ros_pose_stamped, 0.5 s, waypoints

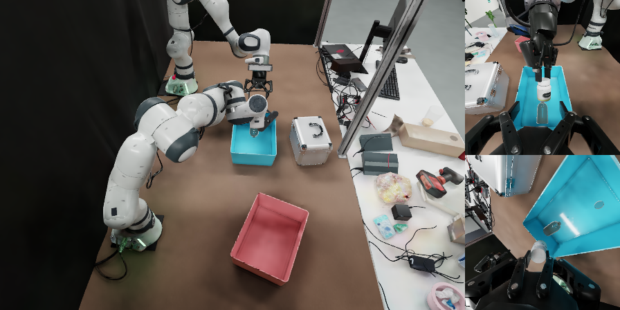R 468 57 233, 1 66 -75, -64 -57 -51, 38. L 478 146 249, -2 -70 -71, -100 1 1, 88. Camera 431 -981 1180, -5 62 -78, 100 8 0
right_pose: {position: {x: 0.4684, y: 0.0570, z: 0.2327}, orientation: {x: -0.879, y: 0.321, z: 0.118, w: 0.332}}
right_gripper: {position: 0.0379}
left_pose: {position: {x: 0.4777, y: 0.1455, z: 0.2494}, orientation: {x: 0.651, y: -0.657, z: 0.263, w: 0.273}}
left_gripper: {position: 0.0880}

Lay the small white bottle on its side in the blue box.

right_pose: {position: {x: 0.4789, y: 0.0709, z: 0.2447}, orientation: {x: -0.869, y: 0.316, z: 0.130, w: 0.357}}
right_gripper: {position: 0.0002}
left_pose: {position: {x: 0.4762, y: 0.1116, z: 0.2146}, orientation: {x: 0.649, y: -0.657, z: 0.270, w: 0.271}}
